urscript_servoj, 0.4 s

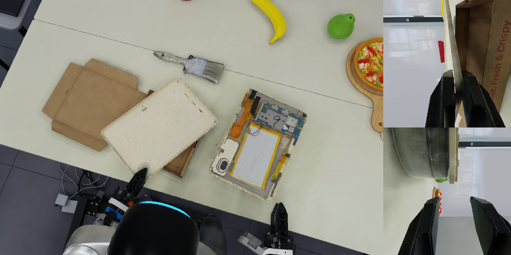R joints 46 -34 -7 -23 -61 -16 -33, 171 -225 81, 98 18 0, 0 0 100, 31. L joints 52 13 -5 -47 85 -15 8, 171 108 84, 95 -28 -14, -14 2 -99, 7. Camera 78 -35 924, 26 7 -96, 25 -97 0
servoj([0.8096, -0.5885, -0.1247, -0.3972, -1.0661, -0.2843, -0.5810]) # right
rq_move(157) # right
servoj([0.9094, 0.2201, -0.0802, -0.8211, 1.4906, -0.2546, 0.1314]) # left
rq_move(233) # left

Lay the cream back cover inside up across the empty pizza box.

rq_move(160) # right
servoj([0.8673, 0.2218, -0.0800, -0.7257, 1.5075, -0.2553, 0.1844]) # left
rq_move(255) # left
